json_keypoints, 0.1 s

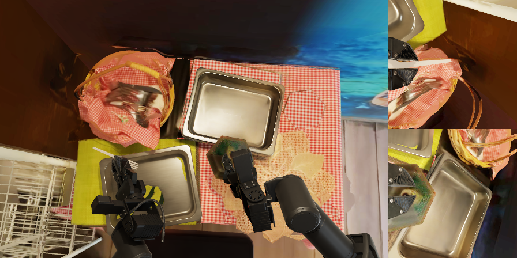R 471 -63 209, 55 22 -80, 37 -93 0, 15. L 432 292 179, 71 51 -49, 71 -48 52, 14. Camera 376 40 1131, 18 2 -98, 8 -100 -1
{"right": {"points": [404.4, -89.3, 305.4, 464.3, -46.2, 209.2, 477.5, -79.2, 209.2]}, "left": {"points": [347.3, 230.5, 237.6, 444.0, 283.7, 187.5, 420.1, 299.9, 170.0]}}

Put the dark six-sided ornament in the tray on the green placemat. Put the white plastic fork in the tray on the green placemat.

{"right": {"points": [386.1, -59.9, 304.6, 446.6, -20.3, 208.3, 455.2, -38.4, 208.3]}, "left": {"points": [321.6, 223.1, 234.9, 413.5, 279.1, 180.8, 399.3, 288.8, 170.5]}}
